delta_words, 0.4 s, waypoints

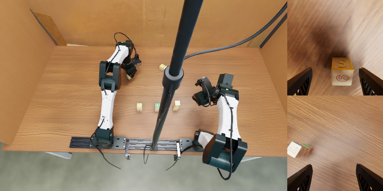R 292 771 427, -26 83 50, 89 1 45, 60. L -113 894 675, 3 100 2, 62 0 -79, 66. Camera 930, -1 87 49, 100 1 0

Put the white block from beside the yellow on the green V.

R right 0 tipaway 0 L down 16 near 12 tipnear 2 cw 1 tipleft 2 close 1
